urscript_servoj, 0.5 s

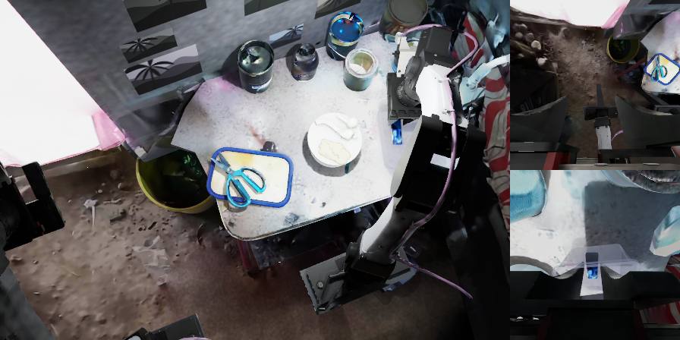R joints -38 111 75 -46 -2 -16, 271 -449 22, 14 -6 -99, -37 -93 0, 31. L joints 11 85 111 -87 5 11, 273 276 311, 49 0 -87, -1 -100 -1, 87. Camera 48 -14 1051, 22 -9 -97, -37 -93 0
servoj([-0.6699, 1.9403, 1.3054, -0.7960, -0.0377, -0.2836]) # right
rq_move(164) # right
servoj([0.1929, 1.4775, 1.9313, -1.5233, 0.0928, 0.1871]) # left
rq_move(0) # left

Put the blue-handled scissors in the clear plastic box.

servoj([-0.6474, 1.8705, 1.6513, -1.2149, -0.0553, -0.4033]) # right
rq_move(160) # right
